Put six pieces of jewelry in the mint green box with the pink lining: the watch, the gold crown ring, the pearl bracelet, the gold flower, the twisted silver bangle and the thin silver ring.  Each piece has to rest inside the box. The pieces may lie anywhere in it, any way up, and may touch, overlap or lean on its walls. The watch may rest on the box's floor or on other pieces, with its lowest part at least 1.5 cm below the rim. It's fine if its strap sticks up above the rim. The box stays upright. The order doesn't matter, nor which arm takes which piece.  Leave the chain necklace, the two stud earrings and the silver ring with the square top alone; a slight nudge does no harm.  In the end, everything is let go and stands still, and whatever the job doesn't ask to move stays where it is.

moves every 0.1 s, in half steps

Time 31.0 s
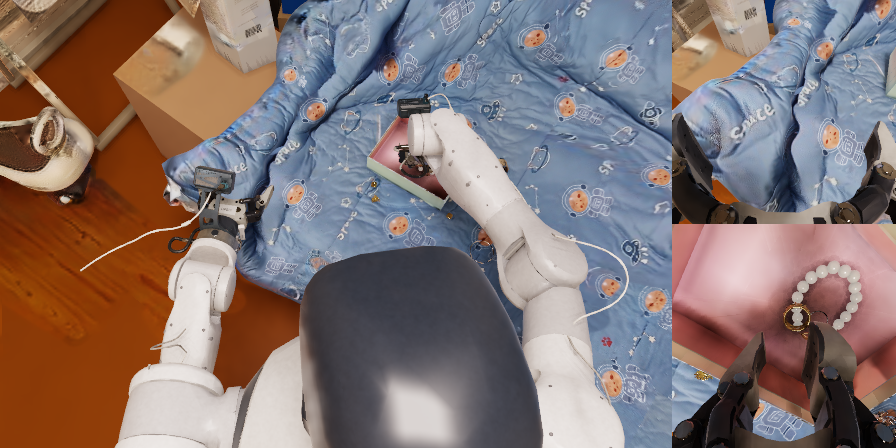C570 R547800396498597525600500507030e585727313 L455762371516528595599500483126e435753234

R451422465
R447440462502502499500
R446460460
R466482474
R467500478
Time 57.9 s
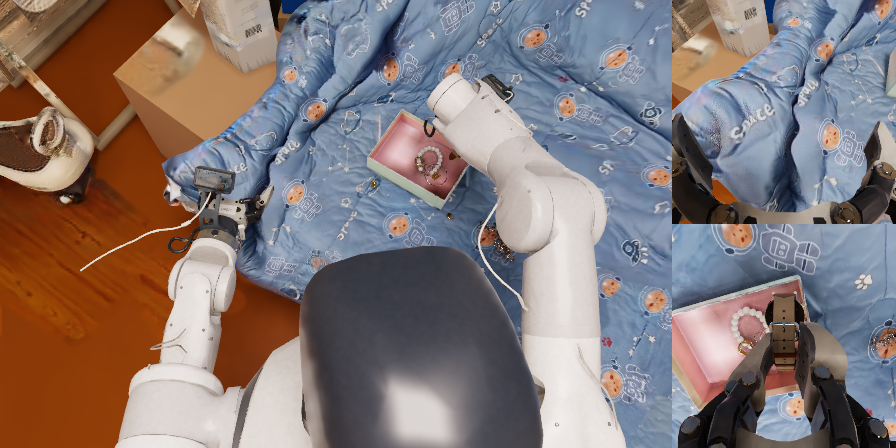C570 R571782400525594524568501427017e572680320 L455762371516528595599500483126e435753234

R440508510500472500490
R452508505498478501490
R454510506500478500490
R441512511502470499490
R453510504500480500490
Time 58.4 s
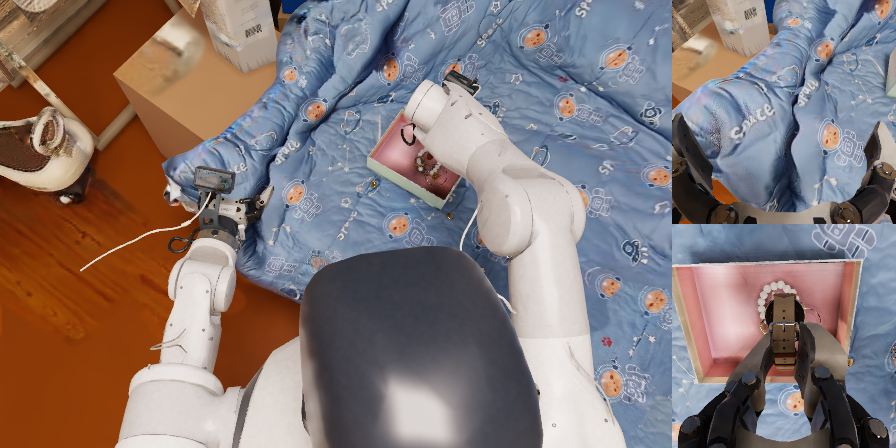C570 R557784402518594529583501445017e566682320 L455762371516528595599500483126e435753234

R458512505498480499490
R445516510499472498490
R454514506500480500490
R468522502500482500490
R471528508500480500490
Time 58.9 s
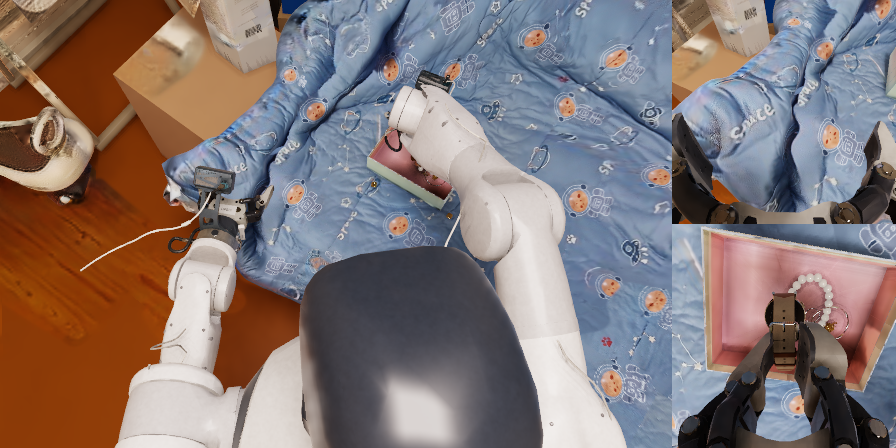C570 R548787404514594532592500460017e561686320 L455762371516528595599500483126e435753234

R465534501498480501490
R480522501500488500490e503524503
R488518501500490500490e509520504
R486520502499490502490
R487522499499490502490
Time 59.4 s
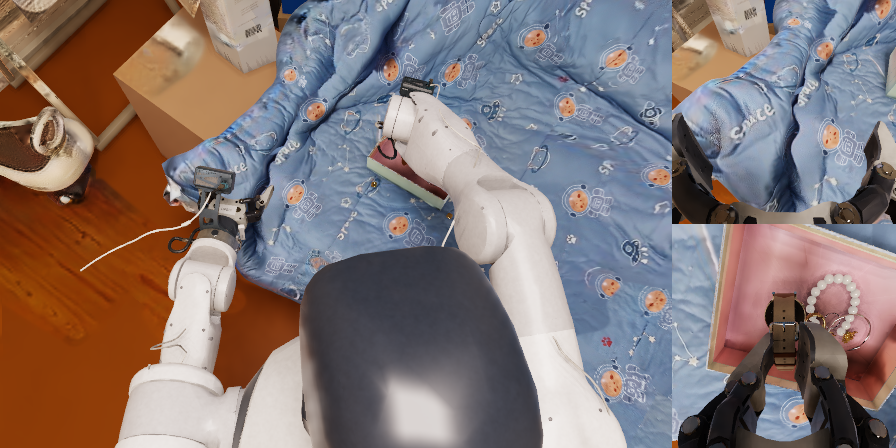C570 R542793404509594533596500473017e561693320 L455762371516528595599500483126e435753234

R492518500500492500490
R496516501
R494516500500494500490
R494516500500492500490
R496510499
